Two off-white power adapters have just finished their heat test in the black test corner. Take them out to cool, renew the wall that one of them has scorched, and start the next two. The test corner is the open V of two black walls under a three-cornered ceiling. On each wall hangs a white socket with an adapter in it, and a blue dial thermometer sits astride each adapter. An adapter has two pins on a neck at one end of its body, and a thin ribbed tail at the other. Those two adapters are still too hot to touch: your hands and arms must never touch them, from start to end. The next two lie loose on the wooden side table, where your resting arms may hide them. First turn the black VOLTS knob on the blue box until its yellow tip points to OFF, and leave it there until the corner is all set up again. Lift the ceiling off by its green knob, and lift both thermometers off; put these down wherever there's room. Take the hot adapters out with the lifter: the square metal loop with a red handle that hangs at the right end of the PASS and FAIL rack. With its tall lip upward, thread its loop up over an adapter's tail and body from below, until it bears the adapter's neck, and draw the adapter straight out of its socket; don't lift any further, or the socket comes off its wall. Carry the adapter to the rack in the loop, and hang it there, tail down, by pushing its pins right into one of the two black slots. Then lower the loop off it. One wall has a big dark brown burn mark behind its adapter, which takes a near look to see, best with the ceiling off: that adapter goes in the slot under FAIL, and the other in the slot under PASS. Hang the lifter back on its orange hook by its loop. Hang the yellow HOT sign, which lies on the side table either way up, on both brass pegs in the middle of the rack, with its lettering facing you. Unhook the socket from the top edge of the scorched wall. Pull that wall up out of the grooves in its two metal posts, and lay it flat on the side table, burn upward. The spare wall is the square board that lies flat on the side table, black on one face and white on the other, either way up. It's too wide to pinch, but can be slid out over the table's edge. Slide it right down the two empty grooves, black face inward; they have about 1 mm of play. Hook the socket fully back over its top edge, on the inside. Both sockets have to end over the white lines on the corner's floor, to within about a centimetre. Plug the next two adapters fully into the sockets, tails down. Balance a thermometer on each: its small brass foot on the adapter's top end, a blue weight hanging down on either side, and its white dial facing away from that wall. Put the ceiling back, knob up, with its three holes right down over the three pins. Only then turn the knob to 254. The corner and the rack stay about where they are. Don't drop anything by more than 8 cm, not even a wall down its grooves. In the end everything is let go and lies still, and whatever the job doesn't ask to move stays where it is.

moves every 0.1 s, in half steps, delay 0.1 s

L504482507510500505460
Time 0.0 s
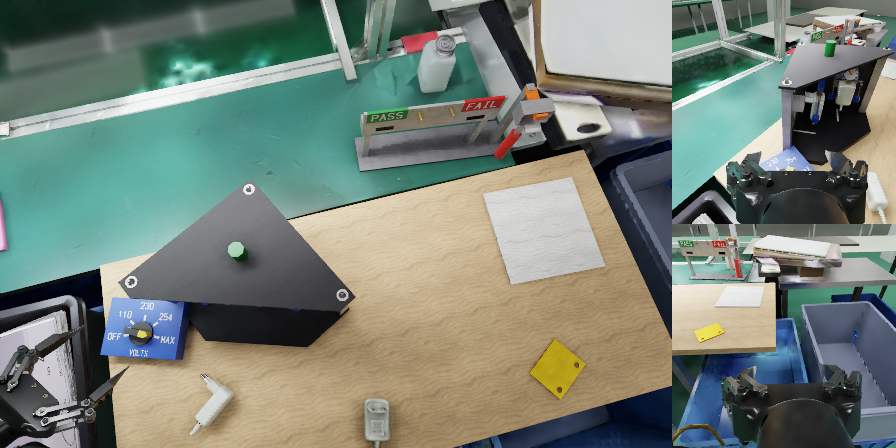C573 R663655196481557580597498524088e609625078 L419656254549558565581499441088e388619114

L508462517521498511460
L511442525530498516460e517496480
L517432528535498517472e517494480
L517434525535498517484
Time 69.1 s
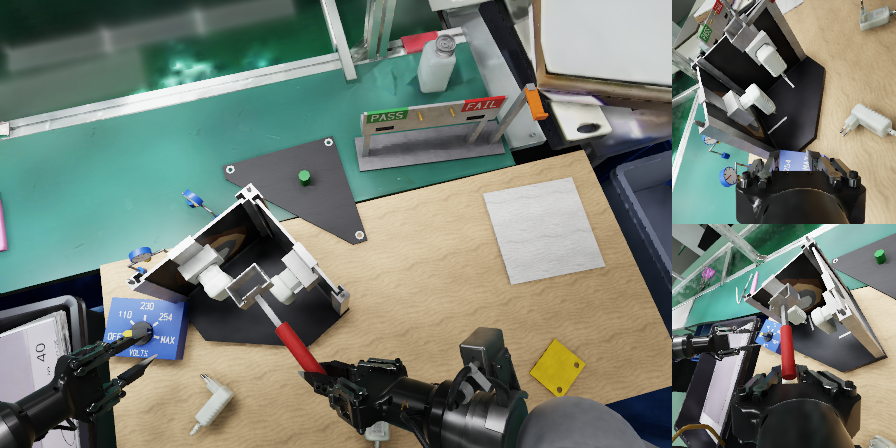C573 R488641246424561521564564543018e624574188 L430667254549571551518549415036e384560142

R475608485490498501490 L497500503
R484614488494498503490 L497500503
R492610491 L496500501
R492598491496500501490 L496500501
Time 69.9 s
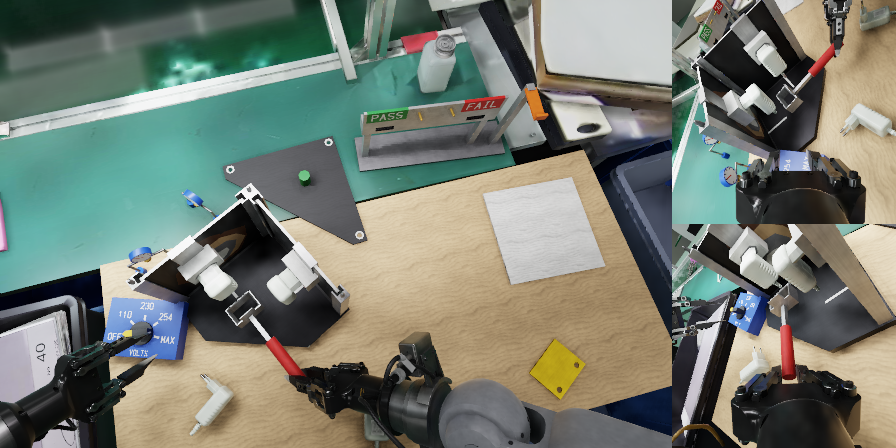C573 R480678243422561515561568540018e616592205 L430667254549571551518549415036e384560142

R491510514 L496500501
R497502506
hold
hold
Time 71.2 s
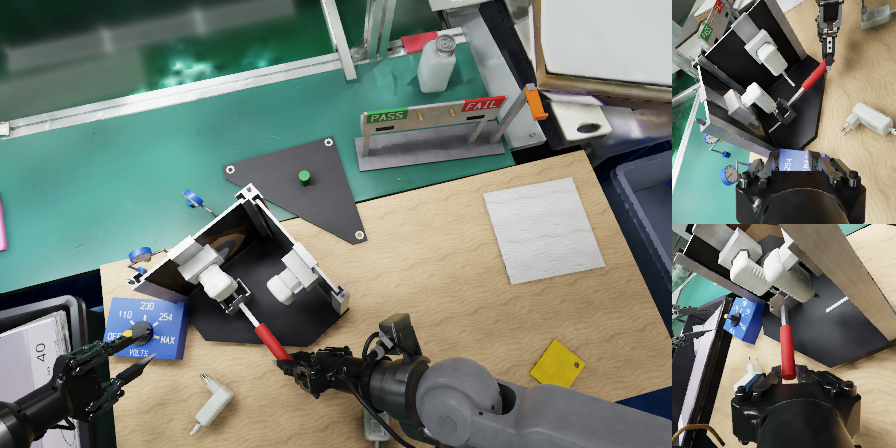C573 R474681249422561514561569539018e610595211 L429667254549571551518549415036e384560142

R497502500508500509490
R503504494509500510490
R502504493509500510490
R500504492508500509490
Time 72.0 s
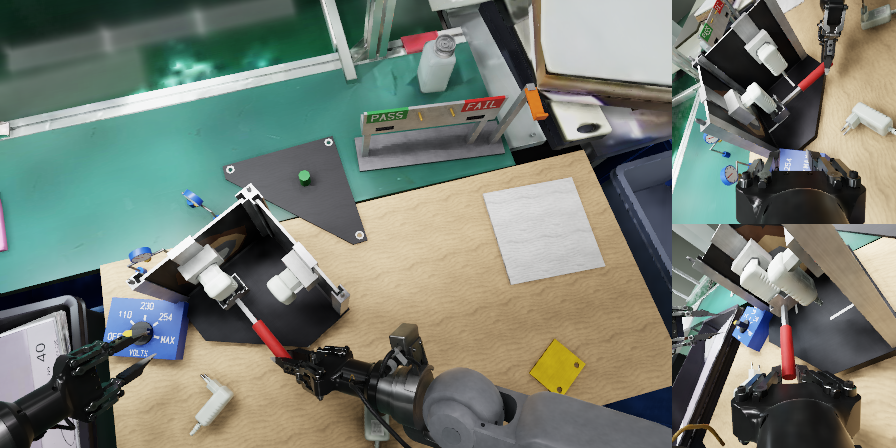C573 R473681250416550521554570547018e613601209 L429667254549571551518549415036e384560142

hold
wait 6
R497498503
R493494504501502501490
R494486505
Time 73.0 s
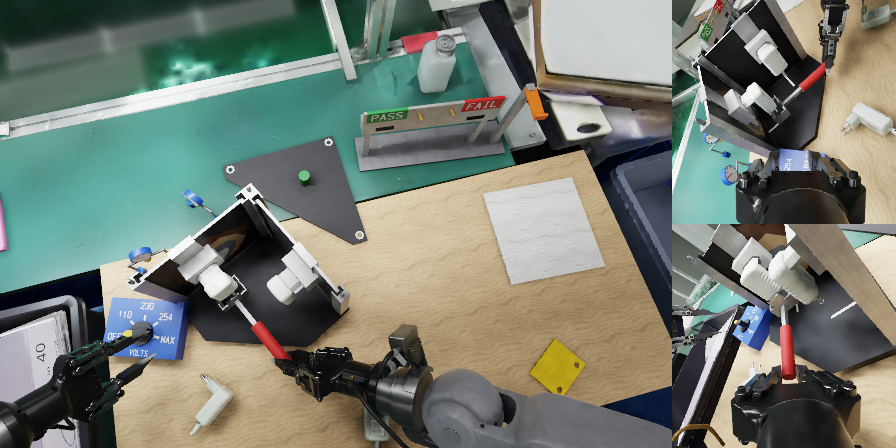C573 R473681249416551520554571546018e613601209 L429667254549571551518549415036e384560142

R496480501
R499478499
R501474501
R500482503
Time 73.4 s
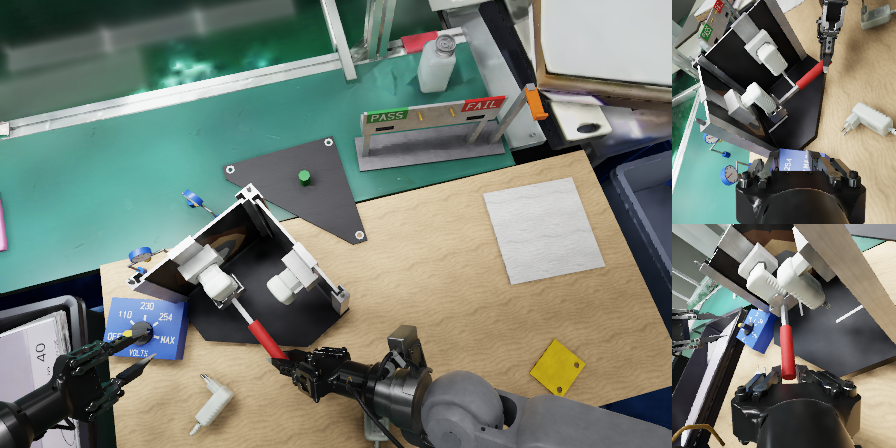C573 R472678249416550521554571546018e613600209 L429667254549571551518549415036e384560142

R500492503
hold
hold
R500486500
R500474500
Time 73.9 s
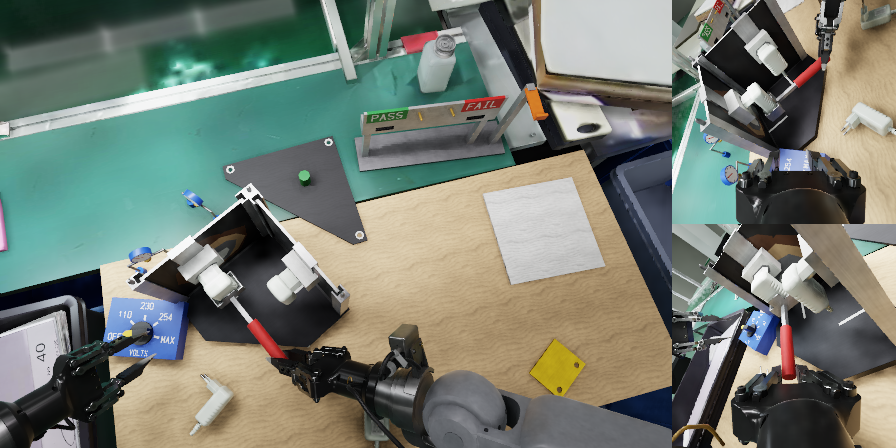C573 R472676249416550521554571546018e614599208 L429667254549571551518549415036e384560142

R501466501
R501468501
R501472501
R500474500
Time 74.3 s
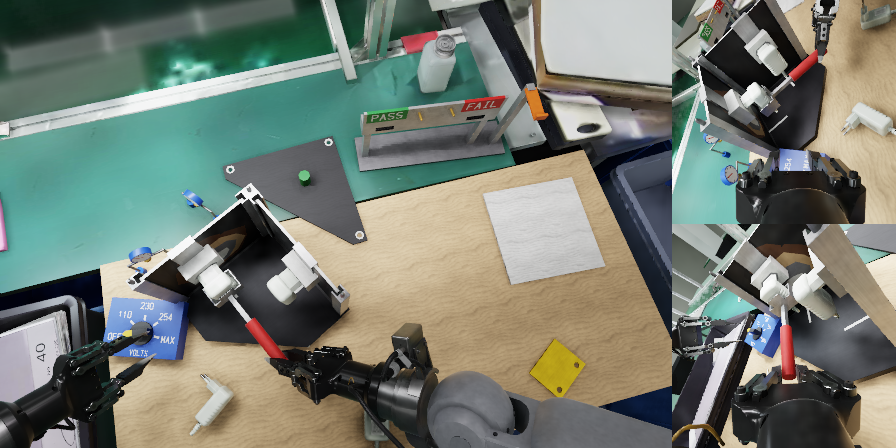C573 R473671249416550521554571546018e615596207 L429667254549571551518549415036e384560142

R506484495
R512492486
R515498481
R517500480
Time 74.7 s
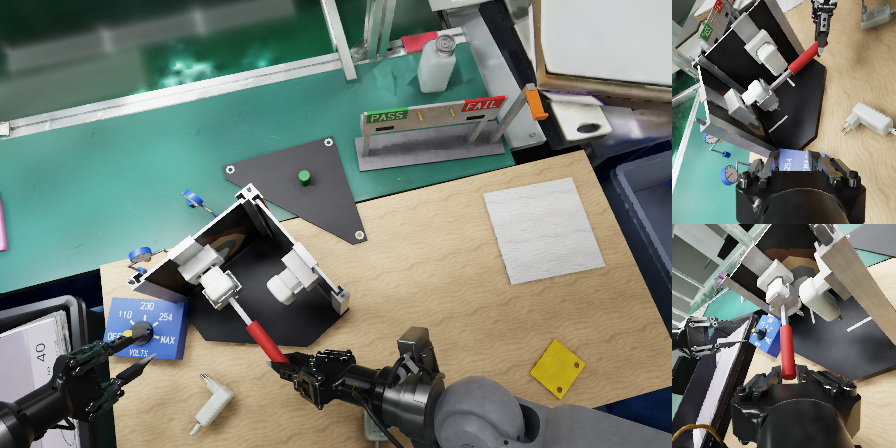C573 R474668248416550521554571546018e617595205 L429667254549571551518549415036e384560142

R517498480
R518496481
R516494482
R515494484
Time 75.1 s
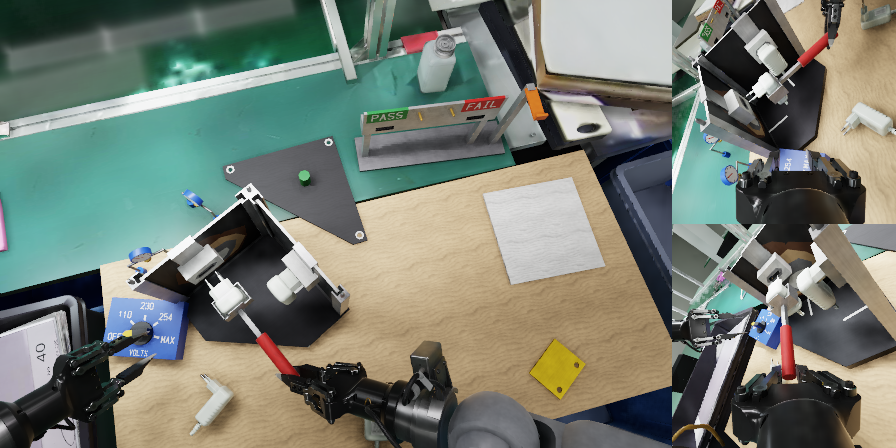C573 R478669243416550521554571546018e620594201 L429667254549571551518549415036e384560142

R508494490
R502496496
hold
hold
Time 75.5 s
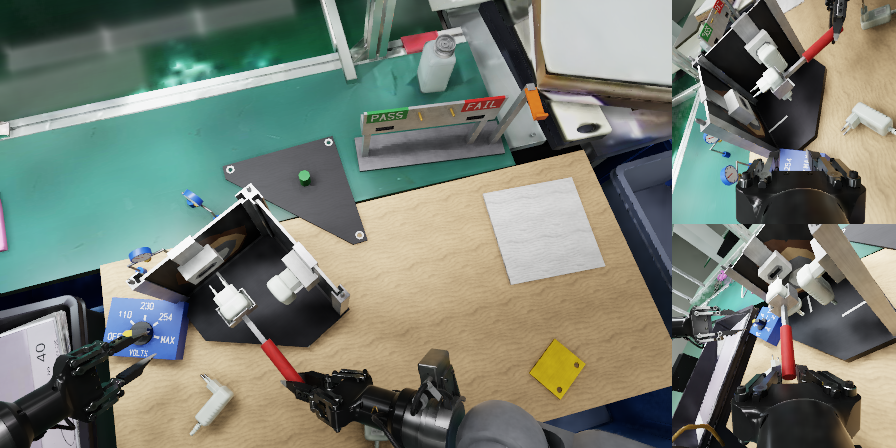C573 R479668241416550521554571546018e622594199 L429667254549571551518549415036e384560142

R500496503
R500496503
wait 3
R508488479 L504466504501502501500
R518480457 L505434509
R522470456 L508402515506504503500
R523464469 L512388513504506504500
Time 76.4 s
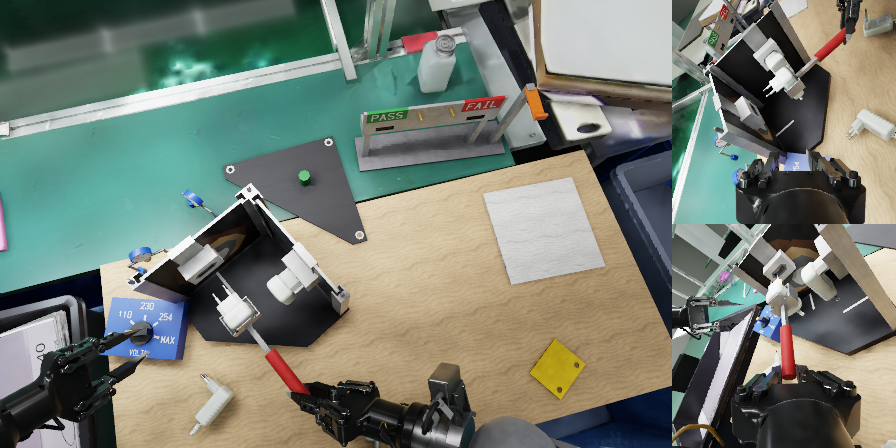C573 R482665237416550522554571546018e625592195 L430658255549571551518549415036e386558139

R530448492500504500490 L513382518505506506500
R535434506500506500490 L513384523508506506500
R544414519501508499490 L520402531510510508500e513480502
R551402527501508499490 L525420540509512510500e502482523
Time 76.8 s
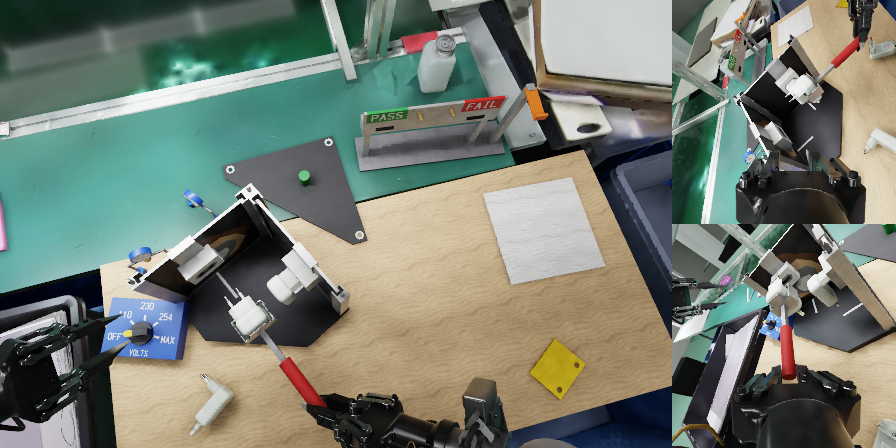C573 R489654236417550524555571544018e631587184 L433635259549570552512553416036e391555134

R554396530503508500490 L539444549509516513500
R555400531501510499490 L548456559512520513500
R558416537501510499490 L561476571516524518500
R556432541503510500490 L568488584519526521500
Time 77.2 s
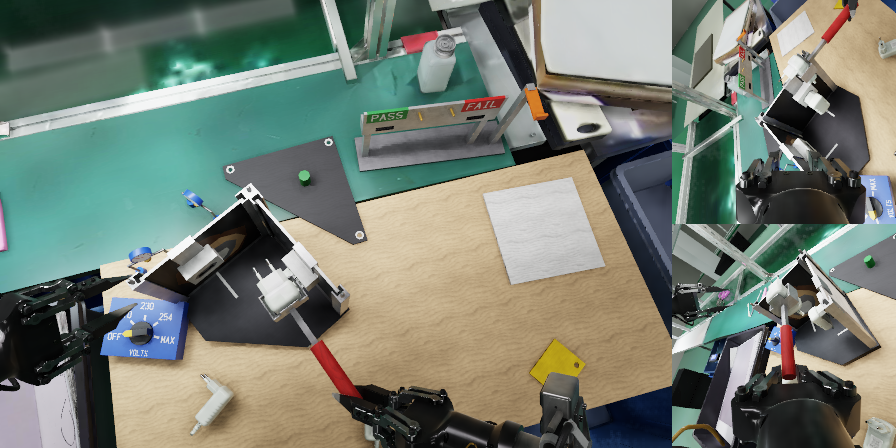C573 R499636240419551527558571540018e635581171 L440625268549570552500559419036e389554141

R559460544500512500490 L579496588517530519500
R557478545500512500490 L578496589519528518500
R564506553500514500490 L576496590519528518500
R571526560499516499490 L578500589520528519500
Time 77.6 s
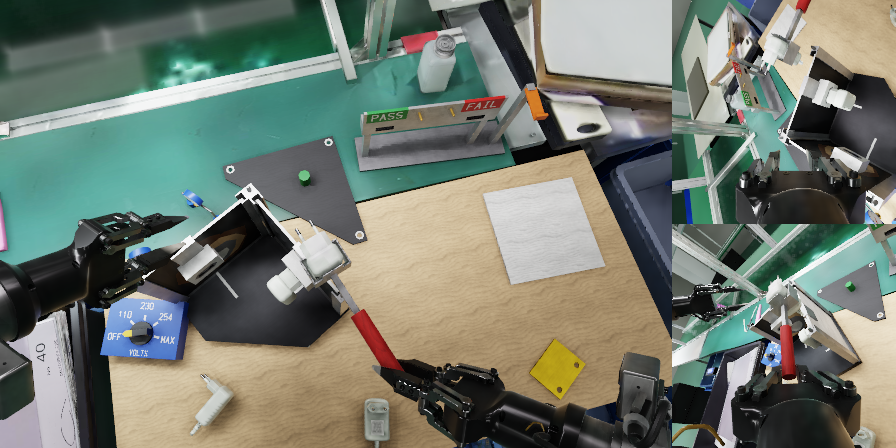C573 R511627249421551535561570536018e638581162 L455623287548571552472568433036e384555166

R575548565497518500490e505510490 L577500592520528519500
R574560568497518500490 L579502588517530519500
R577570568496518498490 L576502590517528519500
R576568569497518500490 L575502592519528521500
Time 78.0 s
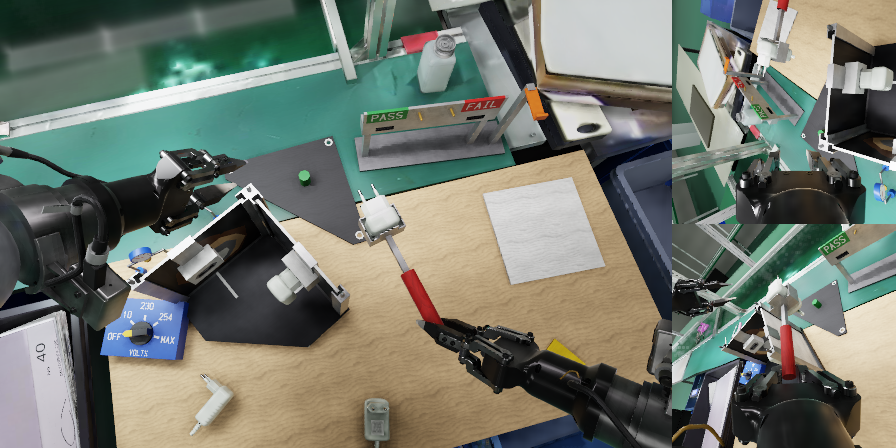C573 R524635260426552542565570530018e639583160 L469623303549570552452571449036e388552187

R577570568497520500490 L573504590519528521500
R577568568497520500490 L575504592519526521500
R577568568497518500490 L573504593519526521500
R576570569497518500490 L575502592519528521500e580504589
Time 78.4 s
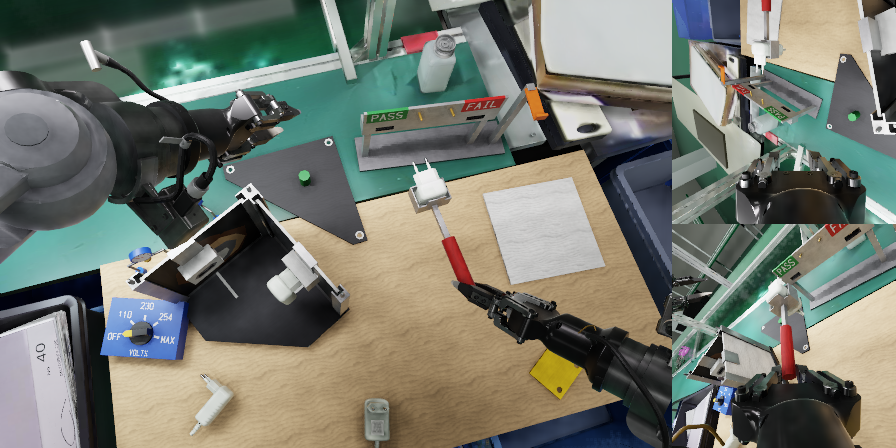C573 R541649276432552552569570519018e639587162 L486623324549570552431567473036e407545208

R576570566497518500490 L572508591517526519500e578516586
R576570566499518499490e491504535 L572514589518526516500
R564558556499514499490e490502533 L563532575516522515500
R551548545497512497490 L553546565513518515500
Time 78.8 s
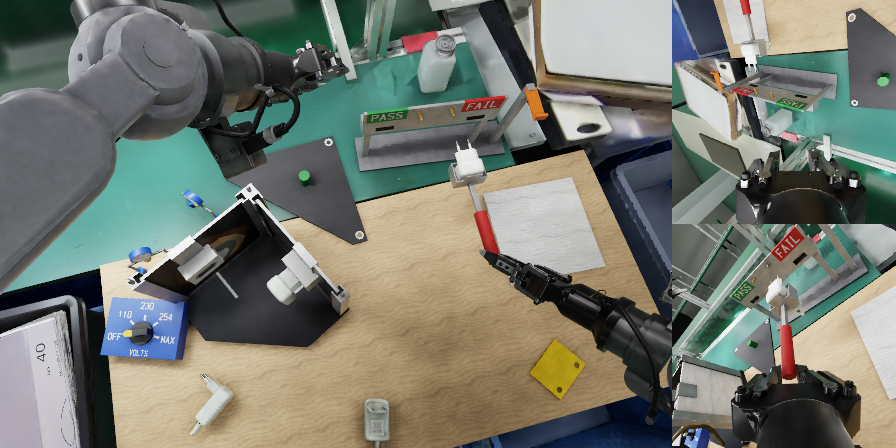C573 R554661288438552559570570511018e638589167 L498624340549571551420560494036e422546223

R532530544499508499490 L543566548509514510500
R515520543 L538576539507512507500
R504510540 L524574527505508506500
R501504534 L519560518504506504500
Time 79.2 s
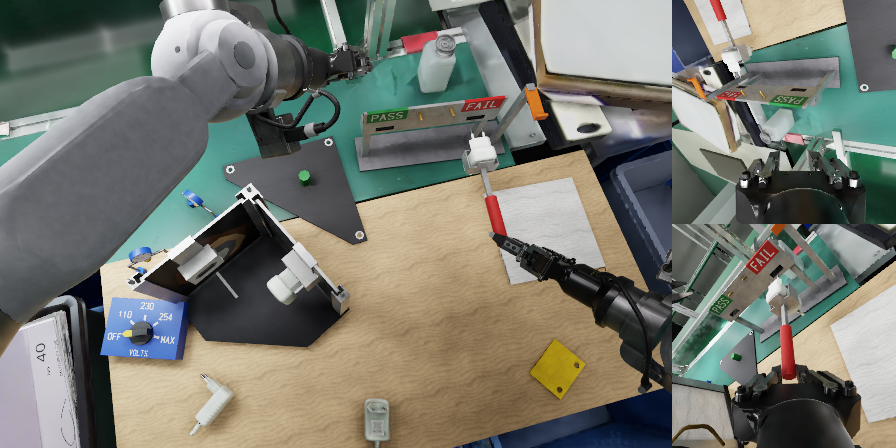C573 R561668298442553562572570507018e636590174 L508638351549570552415552509036e433554235

R500502518 L510532508
R500502506 L503510503
hold
hold
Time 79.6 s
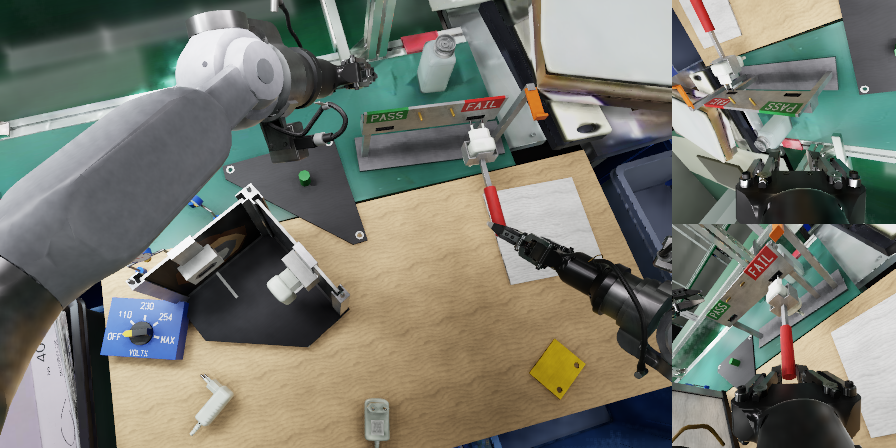C573 R561668301442553562572570507018e635590177 L510644353549571551414551511036e436557238

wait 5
R501498507
R499498511499500501490
R499498514
R499500511
R501502507
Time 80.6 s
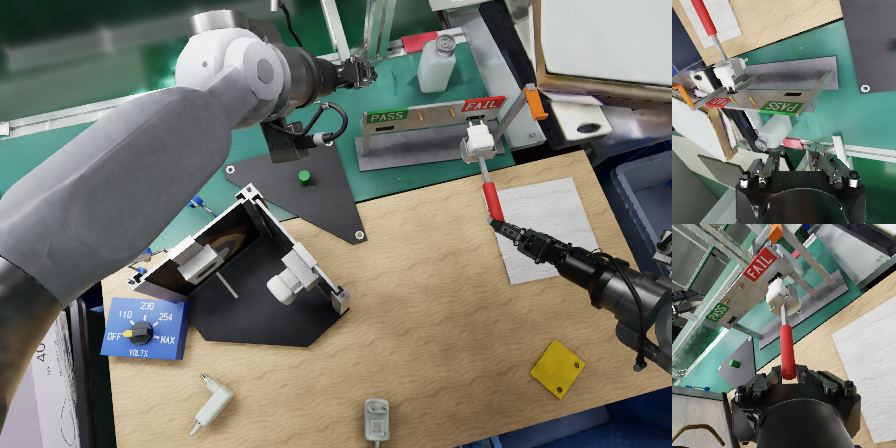C573 R561668303442554561571570506018e634590179 L510644353549571551415551511036e436557238

R500502506
R500500503
R500498503
R500496503
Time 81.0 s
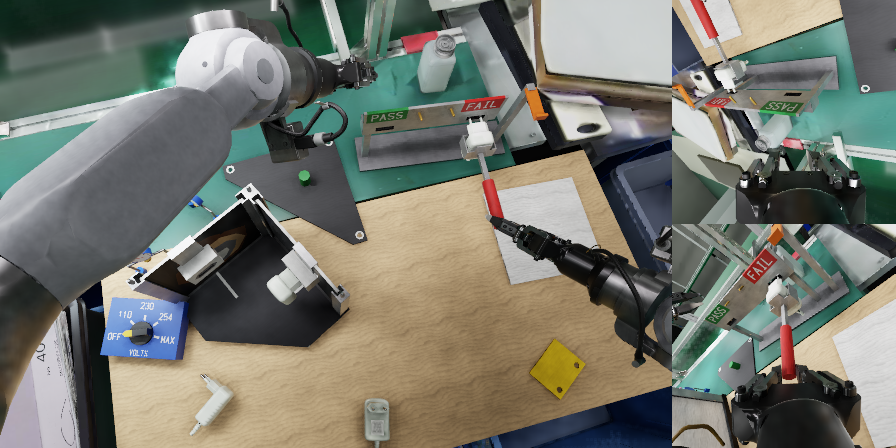C573 R560668304442553562571570506018e634590180 L510644353549571551415551511036e436557238

R500496503
R500500503
R500500506
R500502506
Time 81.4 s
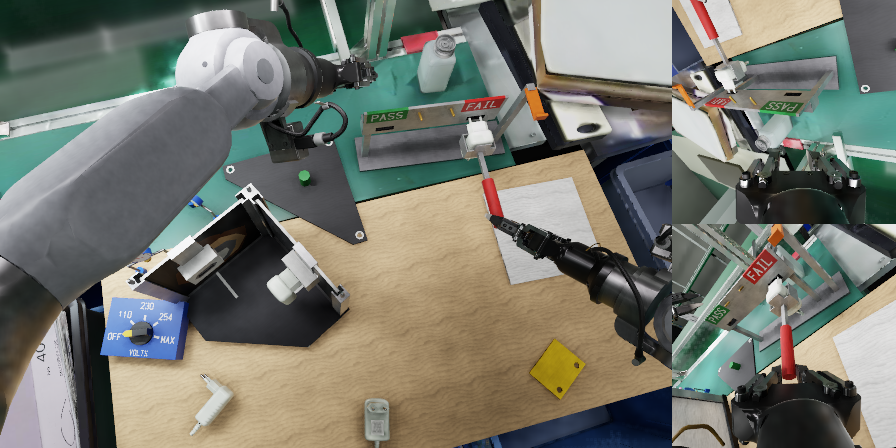C573 R560668304442554561571570506018e633590180 L510644353549571551415551511036e436557238

R500504506
R500502503
R501498504
R500498503e496490504
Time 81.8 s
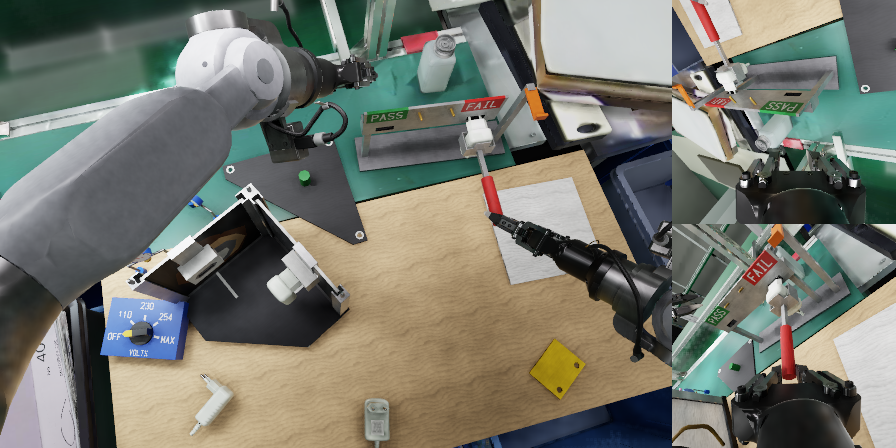C573 R560668305442553561571570506018e633590181 L510644353549571551415551511036e436557238

Re496490504
hold
hold
hold
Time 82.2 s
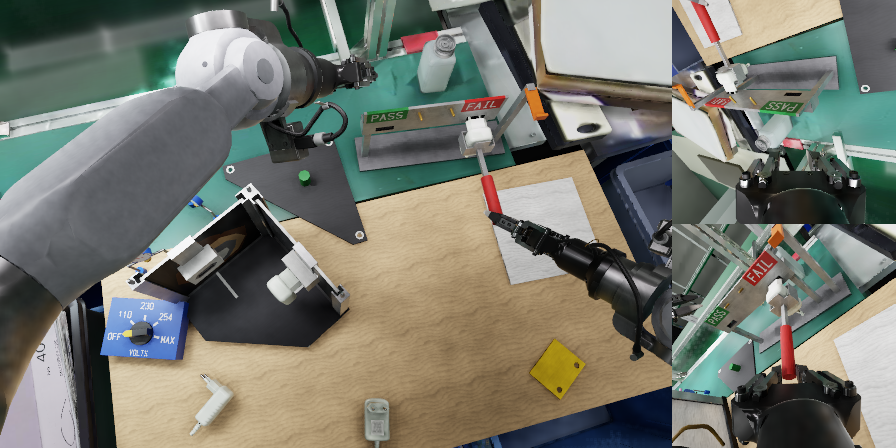C573 R560668306442553561571570506018e632589182 L510644353549571551415551511036e436557238

R500500503
R498500507
R498500510
R498500510
R500500506
hold
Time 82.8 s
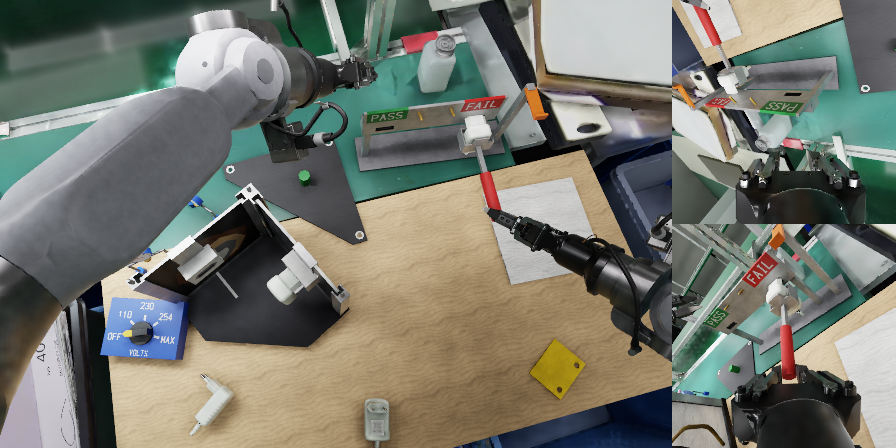C573 R560668307442554561571570506018e632589183 L510644353549571551415551511036e436557238

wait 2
R501510501503500500490
R503520500506500500490
R503534500
R503542497503500500490
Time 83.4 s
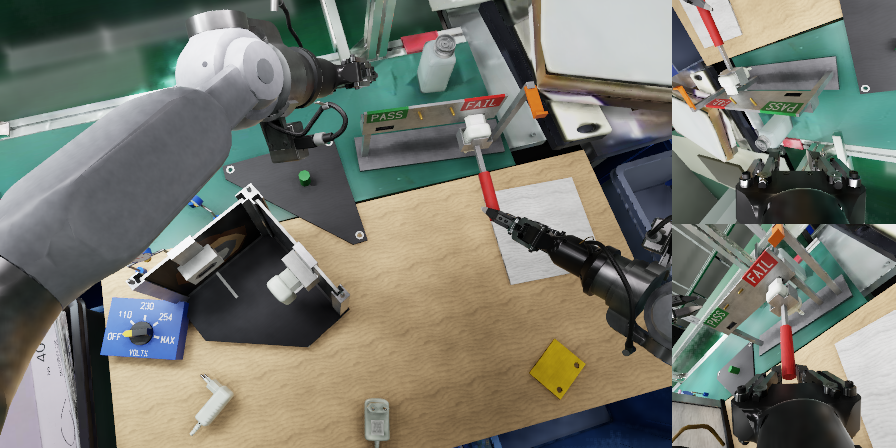C573 R560669308441551563571570508018e632591184 L510644353549571551415551511036e436557238

R504556499
R503568497
R502568496
R503564497
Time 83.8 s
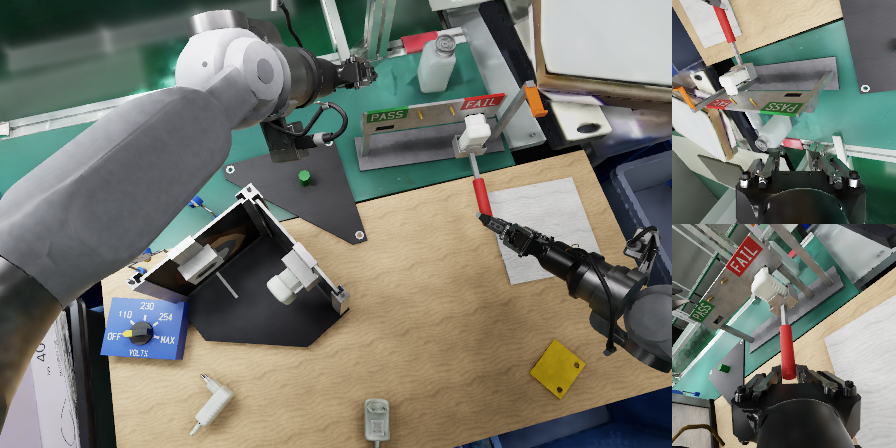C573 R560679308441550564571570509018e631595187 L510644353549571551415551511036e436557238

R503552497
R503540497
R501520499
R501510499
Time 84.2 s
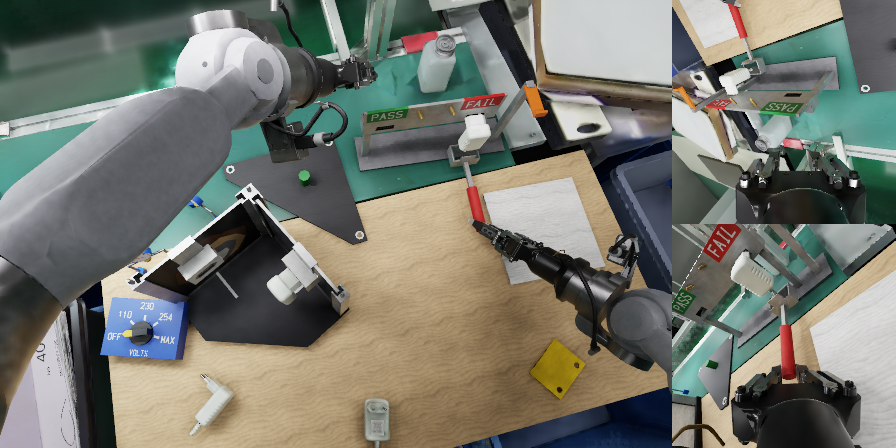C573 R560688308442551563571570509018e629599189 L510644353549571551415551511036e436557238

R501504499
R500504497
R500504497
R500504497
R500504497
R500504497
R500504497
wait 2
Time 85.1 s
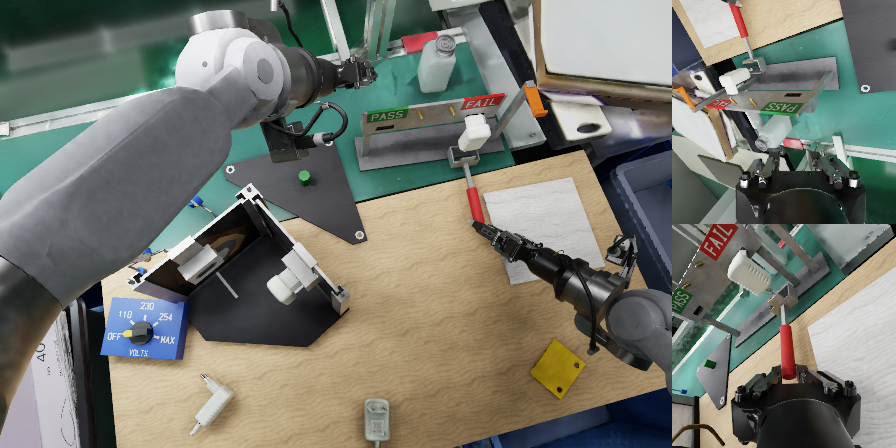C573 R560688308442551563571570509018e629599190 L510644353549571551415551511036e436557238

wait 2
R503500479 L497482479498498507500
R505500461 L491464457495498512500
R507496454503500500490 L494448430495498518500
R502488458 L489448413495498524500
R490482468 L500466398496496525500
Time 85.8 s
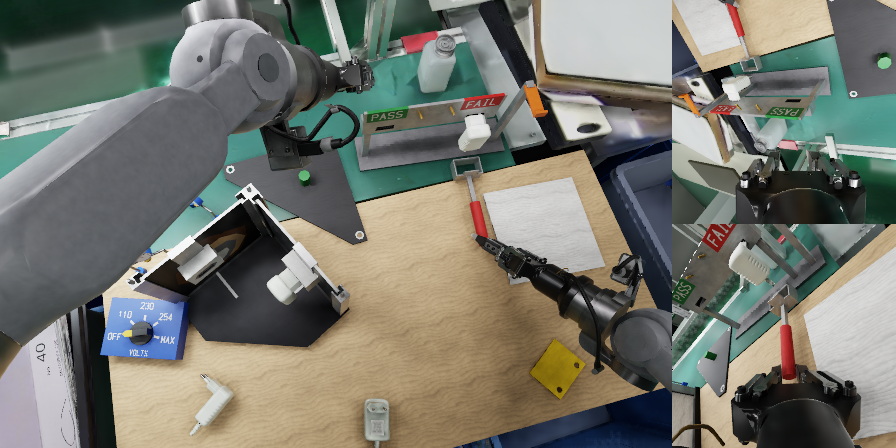C573 R561689301442551564571570509018e632599184 L507636344540576551410542508036e436548231

R480476481504500499490 L505482395497492524500
R459462491509500498490 L514514390497490521500
R448456493510500496490 L518530392500488518500
R424438496514500495490 L521550398501488516500
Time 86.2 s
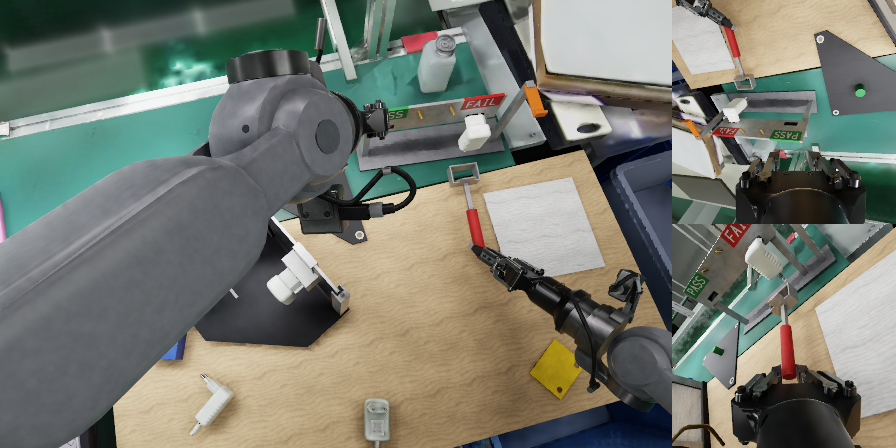C573 R558686297443550565572569511018e634597181 L508632327526581553405530502036e439536220

R408428497517500495490 L525556408502488514500
R393426497520498495490 L518554427501490510500e515498502
R394430502522500494490 L517546441501494507500e501508513
R393440510523500493490 L511534461
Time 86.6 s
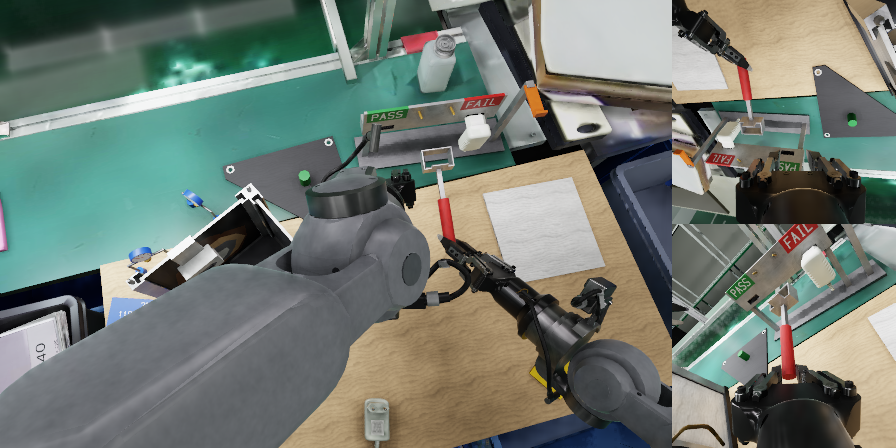C573 R539672298447543573576563519018e632594185 L513641310514581558403522493036e445532215

R391446517525500491490 L507528466498498504500
R414462518520502493490e463510558 L501516483
R433474515516500494490e466514546 L499512487e485514516
R458486513510502496490 L495508494e474518518
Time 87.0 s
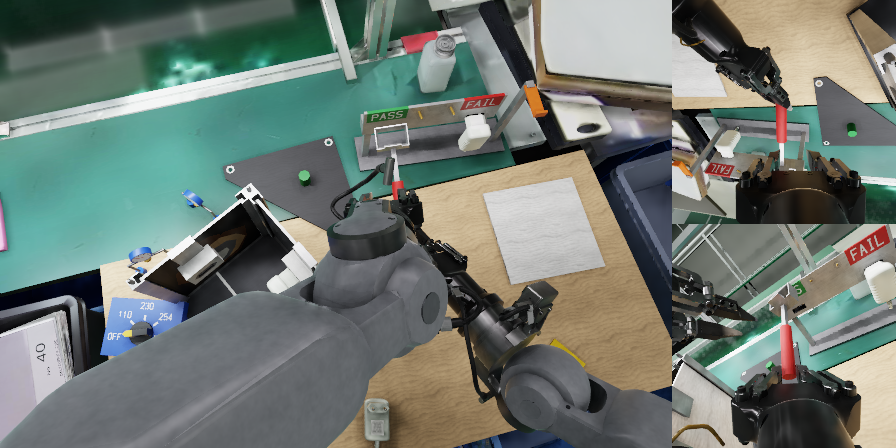C573 R522662301449534579579555527018e625593195 L515644306512580558402520492036e446532217

R468488513509502498490 L499508493
R487494509 L499506493
R496498504 L496506496
R503498503 L496506496
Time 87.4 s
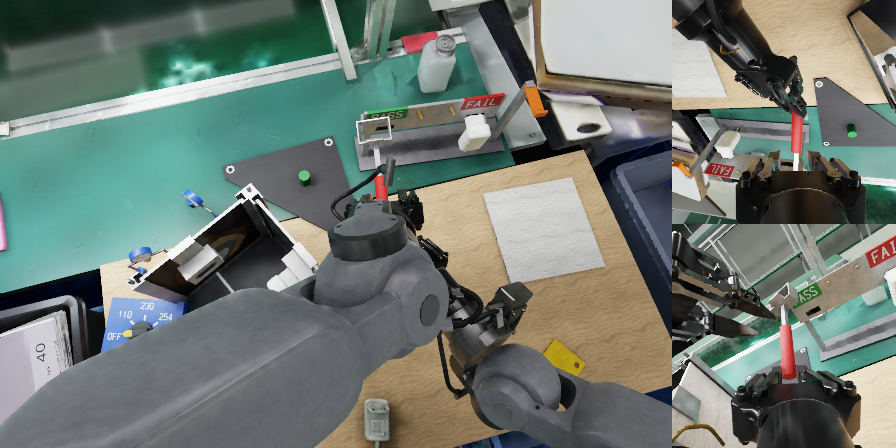C573 R515661303451531581581551529018e621595201 L515645305512581558402520492036e443534219

R503496503 L496506496
R503496503 L496506496
R503498503 L496506496
R503498503 L496506496
R503496503 L496504496
R501496501 L497502497
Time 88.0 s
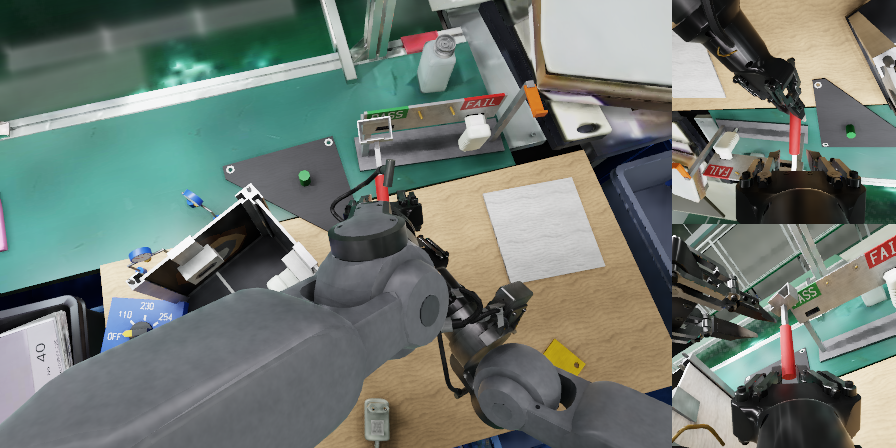C573 R515661303451531581581551529018e621595201 L515645305511581558402520491036e443535219

hold
R501498501
R501496501
R501496501
R501496501
R501498501
R501498501
R501496501
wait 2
L502526517
L505552533
L507558537
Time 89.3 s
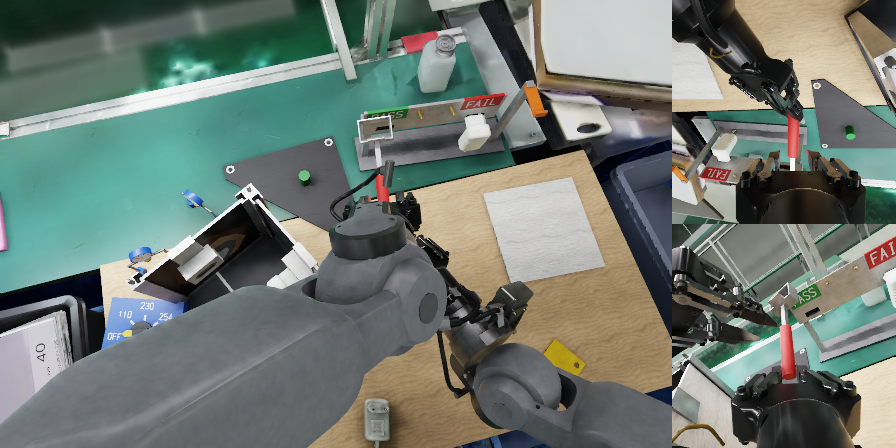C573 R515660303451531582581551529018e621595201 L515647306511581558402519491036e444535220

L505546533e502540544
L506530527e492536536
L505524517
L505510512
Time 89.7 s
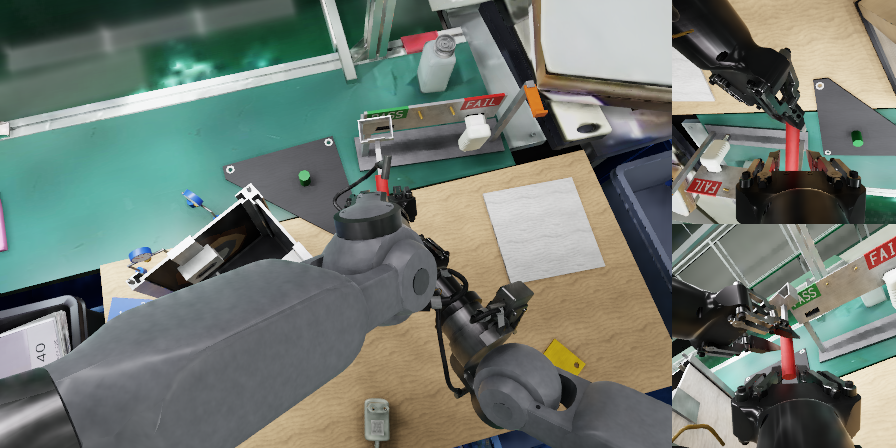C573 R515660303451531582581551529018e621595201 L515657312511581557402519491036e445542229

L502502509
L503498506
L503498503
L503498503
L503498503
L503498503
L503498503
hold
L501500501499500499464
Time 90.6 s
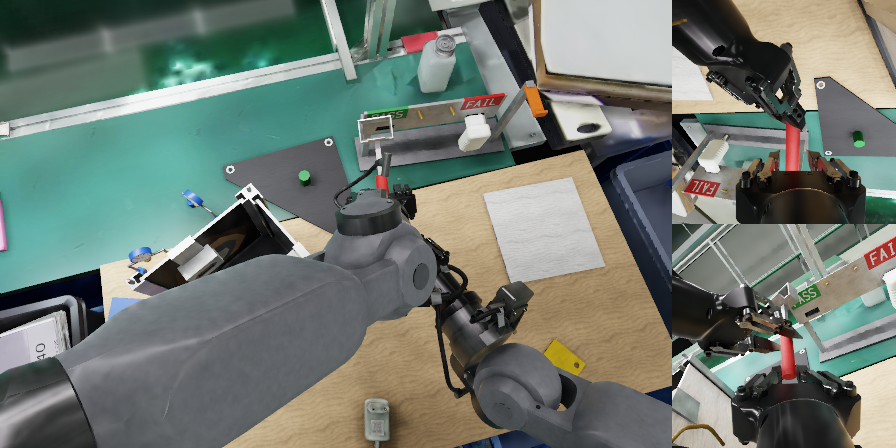C573 R515660303451531582581551529018e621595201 L516658313511581557402519491036e446543230

L501500501499500499464
L501500499500500500476
L500500500500500500483
L500500500500500500483
